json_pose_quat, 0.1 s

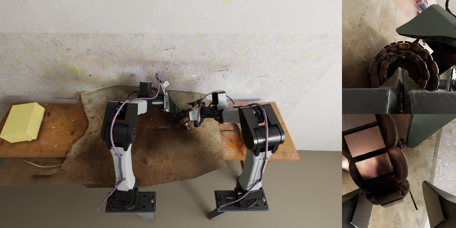R 429 -40 61, 30 86 -41, 67 12 74, 73. L 424 25 89, 26 -91 -33, -57 -42 71, 0. Camera -122 47 834, 57 1 -82, -1 -100 -2
{"right": {"position": [0.429, -0.040, 0.061], "rotation": [0.082, -0.389, -0.743, -0.539], "gripper": 0.073}, "left": {"position": [0.424, 0.025, 0.089], "rotation": [0.508, 0.796, -0.179, 0.278], "gripper": 0.000}}

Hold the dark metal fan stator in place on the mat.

{"right": {"position": [0.397, -0.044, 0.053], "rotation": [0.112, -0.378, -0.762, -0.513], "gripper": 0.087}, "left": {"position": [0.427, 0.023, 0.092], "rotation": [0.513, 0.792, -0.183, 0.275]}}
